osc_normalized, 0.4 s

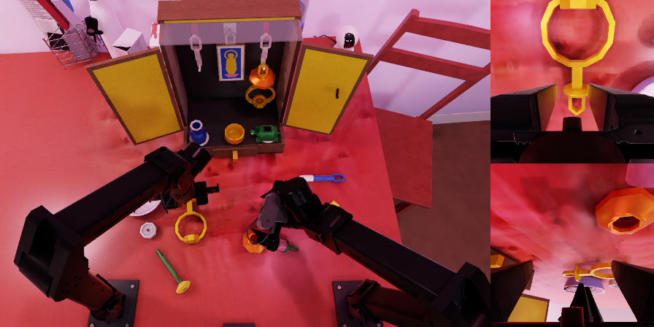R 220 -59 75, 27 59 -76, -95 31 -9, 87. L 252 129 61, 2 -2 -100, -14 99 -3, 36. Camera -5 -4 861, 43 -2 -90, 0 -100 2

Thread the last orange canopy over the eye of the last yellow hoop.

[-0.241, -0.067, -0.145, 0.032, 0.075, 0.363, -1.00, -0.003, 0.002, 0.002, 0.009, 0.000, 0.004, 0.21]
